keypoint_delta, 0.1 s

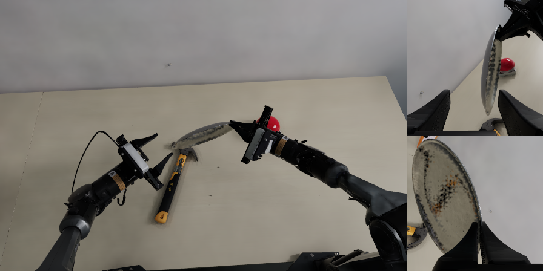R 82 693 417, -81 16 57, 37 -62 69, 2. L -115 687 343, 67 18 72, 62 40 -68, 57. Camera 956, 0 88 48, 100 0 0

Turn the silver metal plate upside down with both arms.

R502488500501488505499493498 L500499501497497502503501496
